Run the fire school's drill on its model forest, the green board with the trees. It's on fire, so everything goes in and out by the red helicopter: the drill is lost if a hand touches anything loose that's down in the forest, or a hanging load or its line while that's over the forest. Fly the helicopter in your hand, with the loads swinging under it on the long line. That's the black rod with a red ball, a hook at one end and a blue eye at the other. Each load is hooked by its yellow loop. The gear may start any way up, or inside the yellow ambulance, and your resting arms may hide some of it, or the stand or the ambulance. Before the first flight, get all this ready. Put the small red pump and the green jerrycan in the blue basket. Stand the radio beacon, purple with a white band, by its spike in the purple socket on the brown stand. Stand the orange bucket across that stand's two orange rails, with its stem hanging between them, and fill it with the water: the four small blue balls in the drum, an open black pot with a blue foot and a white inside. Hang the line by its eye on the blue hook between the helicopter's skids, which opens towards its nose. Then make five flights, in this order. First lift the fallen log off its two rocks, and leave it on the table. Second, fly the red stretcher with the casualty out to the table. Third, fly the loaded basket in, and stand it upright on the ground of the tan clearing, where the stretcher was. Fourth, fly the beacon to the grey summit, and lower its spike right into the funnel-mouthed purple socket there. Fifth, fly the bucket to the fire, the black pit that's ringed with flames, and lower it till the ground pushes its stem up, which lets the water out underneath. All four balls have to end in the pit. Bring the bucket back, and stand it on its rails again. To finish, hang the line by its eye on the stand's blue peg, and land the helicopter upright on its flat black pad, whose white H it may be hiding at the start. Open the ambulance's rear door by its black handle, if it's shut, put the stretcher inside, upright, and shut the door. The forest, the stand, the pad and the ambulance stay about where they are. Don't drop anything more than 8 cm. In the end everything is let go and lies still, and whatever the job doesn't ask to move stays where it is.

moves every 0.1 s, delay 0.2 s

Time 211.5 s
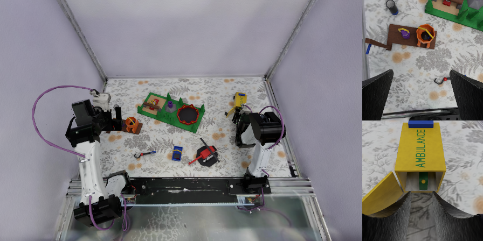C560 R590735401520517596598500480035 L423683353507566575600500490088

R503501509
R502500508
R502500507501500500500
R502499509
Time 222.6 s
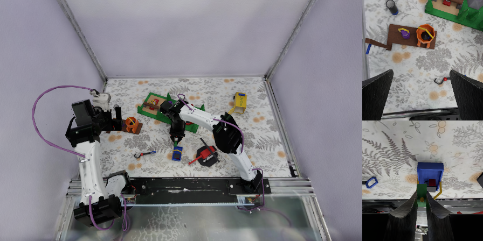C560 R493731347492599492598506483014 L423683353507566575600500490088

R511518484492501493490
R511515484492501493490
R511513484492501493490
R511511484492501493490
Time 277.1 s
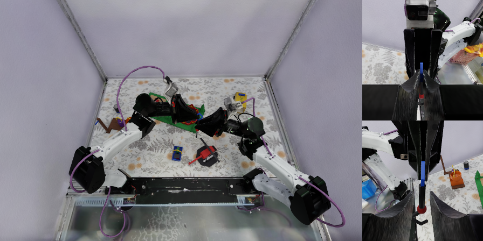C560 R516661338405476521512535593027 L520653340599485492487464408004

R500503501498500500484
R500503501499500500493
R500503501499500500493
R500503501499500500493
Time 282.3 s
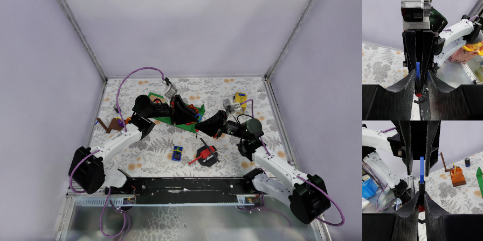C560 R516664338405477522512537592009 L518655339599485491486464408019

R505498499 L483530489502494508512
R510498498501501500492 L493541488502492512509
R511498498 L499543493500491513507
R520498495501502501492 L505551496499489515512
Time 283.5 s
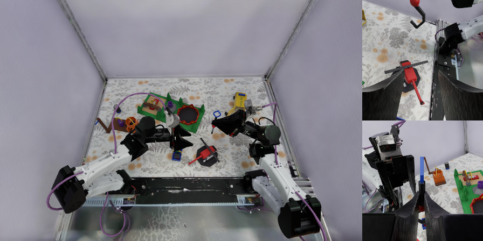C560 R535662342409475535527531591009 L514684328598513511514475404053

R498495531501503501492 L501552500504482517500
R494486531504505501492 L500551501505481517500
R491478531508506502492 L500551501505481517500
R491476527510506502492 L501552503504482516500
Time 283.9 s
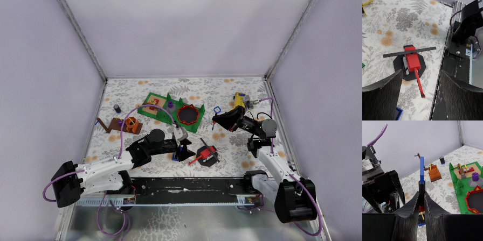C560 R536669353410480539529539587009 L517699323593528524529483406058

R492481521508505502492 L501546505505483514500
R495482516507505502492 L501538507504484511500
R496480512508504502492 L501526506504486507500
R496479509507503502492 L503518508504488504500
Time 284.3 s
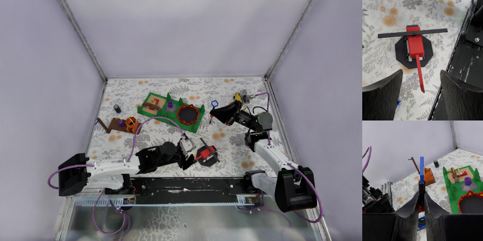C560 R534668359411479541532537587009 L517713320585542534540492409058

R497480507506502502492 L505514508502490502500
R497481505506502502492 L506513508501491501500
R497482504506502502492 L506510507501492500500
R497482504505501502492 L507506505501493499500
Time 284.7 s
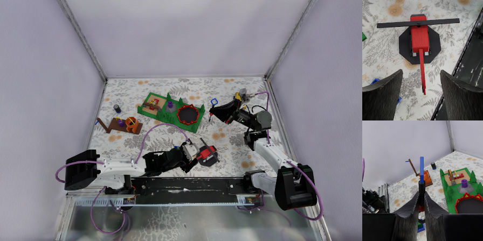C560 R534668360412478543534535587009 L518721321578547542547500412058

R497483503505501502492 L507503504500494498500
R497483503505501502492 L508502505500495498500
R497483503505501502492 L510500507499496497500
R497483503505501502492 L510499506499496497500
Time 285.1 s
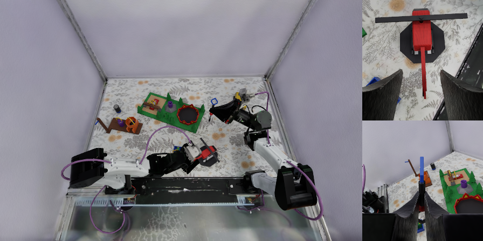C560 R534667361412478543534535587009 L518724321575548545550503413058

R497483503505501502492 L510496505500497496500
R497483502505501502492 L510492504500497495500
R498484502505501501492 L509490504500497495500
R500489502503501501492 L508492505500497496500
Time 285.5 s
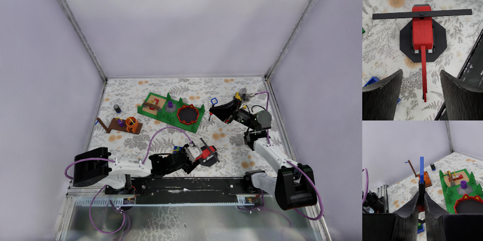C560 R533666361413477543534534588009 L519726322575549545550503413058

R500493501 L507492504499497496500
R500495501 L507492504499497496500
R500495501 L507492504500497496500
R500494501 L508492503500497496500
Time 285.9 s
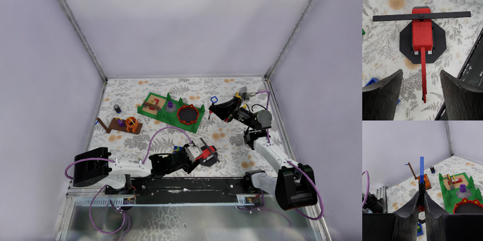C560 R533664361413476543534533588009 L519726322575549545550503413058

R500495501 L508492504499497496500
R500495501 L507493504499497496500
R500495501 L507492504499497496500
R500495501 L508492503499497496500
R500495501 L508493503499497496500
R500495501 L508492503499497496500
R500496500 L507492504499497496500
R500498500 L507493504500497496500
L507492504500497496500
L508493503499497496500
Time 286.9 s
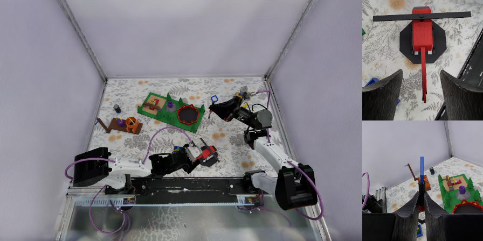C560 R533663361413475543534532588009 L519726322575549545550503413058

L507493504499497497500
L507493504499497497500
L507493504499497497500
L507493503499497497500
L507493503499497497500
L507493503500497497500
L506494504500498497500
L505495504500498497500
L506494503500498497500
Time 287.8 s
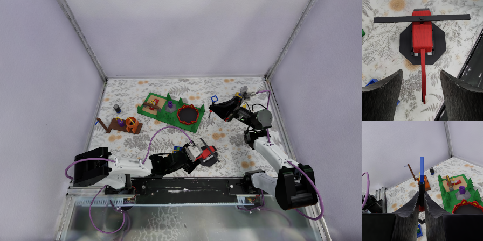C560 R533663361413475543534532588009 L519725322575548545551502414058

L506494502500498497500
L509496503500498497500
L511497506500498497500
L517500509500498497500
L523500512500498497500
L529500514500498496500
L529499516500498495500
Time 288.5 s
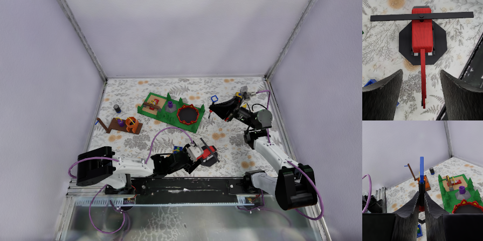C560 R533663361413475543534532588009 L522728323574550545551503414058

L523496513500498495500
L520495511500499494500
L519495510500500494500
L519496510500500495500
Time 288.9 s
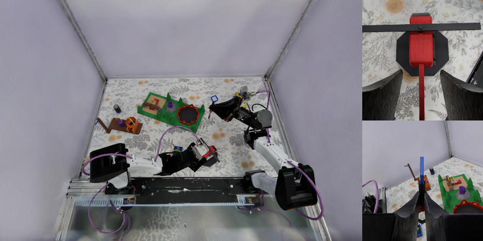C560 R533663361413475543534532588009 L527730326573550546552503415058

L517498510500500496500
L516497509500500497500
L515497509501500497500
L514498509501500497500
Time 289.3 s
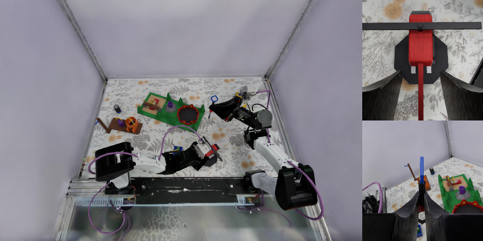C560 R533663361413475543534532588009 L530731327574549546552502415058

L513498509
L512499509
L510497508
L509495506
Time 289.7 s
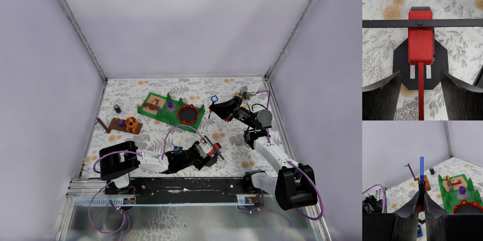C560 R533663361413475543534532588009 L532733329574549546552502415059

L508494505
L507494505
L507494505
L507494505
L507494505
L507494505
L506495504
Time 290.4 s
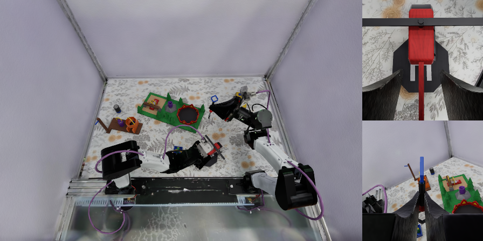C560 R533663361413475543534532588009 L533733329574548546552501415059

L504498503
hold
hold
hold
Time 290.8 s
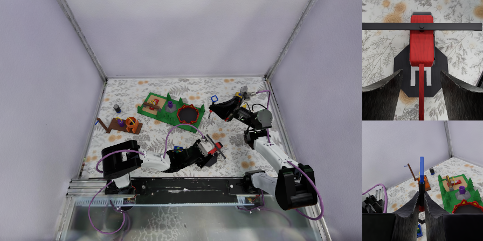C560 R533663361413475543534532588009 L535731330575546547552501415059

L500501500500499500460
L500501500500499500460
L500501500500500500460
L500500500499500500479
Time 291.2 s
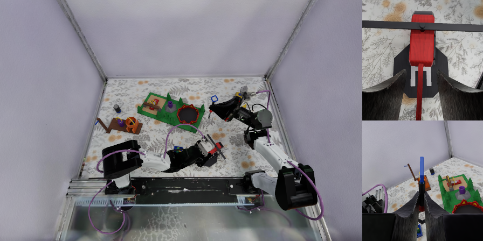C560 R533663361413475543534532588009 L535732330575546547552501415021

L500499500499500500485
L499500499499500500493
L499500499500499500494
L499500499500499500494
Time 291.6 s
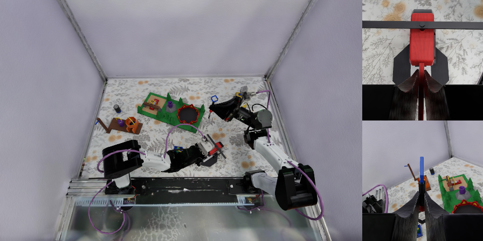C560 R533663361413475543534532588009 L535732330576546546552501415007

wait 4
L499500499500499500514
L498500499
L498500500500499501514
hold
hold
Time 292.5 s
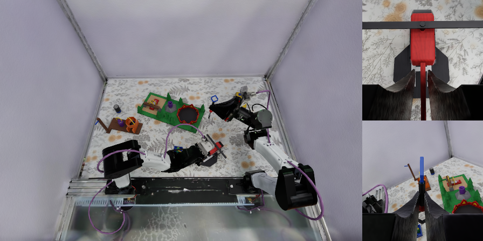C560 R533663361413475543534532588009 L535732331575546547553501415020

L499500498
L499500498
hold
L498498499499500501516
L498496500498501502516
L499491499497501504528
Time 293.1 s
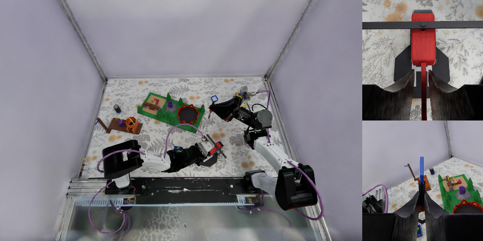C560 R533663361413475543534532588009 L535732331575546547553501415026

L500486498496503505518
L503483500496503504518
L505485502496503503507
L505492504497502503505
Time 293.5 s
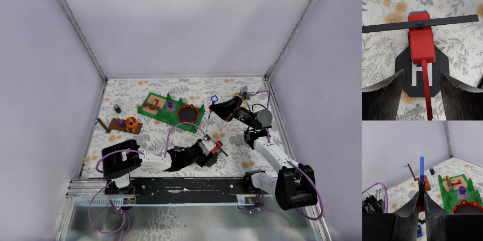C560 R533663361413475543534532588009 L536729331574549546552502415055

L505497504497502503500
L504500503498502503500
L504503503498502503500
L504506504498501503500
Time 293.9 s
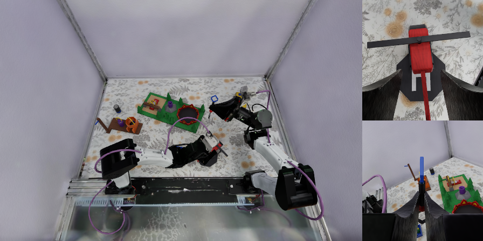C560 R533663361413475543534532588009 L538725333574550545552501415060

L505507504498501503500
L504506504499501503500
L502505503499502503500
L500505502499502502500
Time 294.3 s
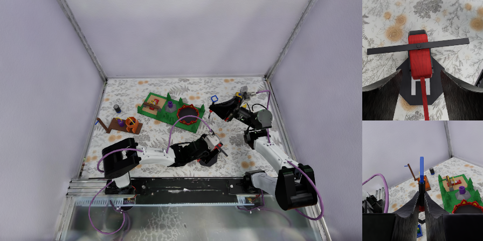C560 R533663361413475543534532588009 L540725333574550545552501415060

L498505501499502502500
L498506500499502503500
L498506500499502503500
L498506500499502503500
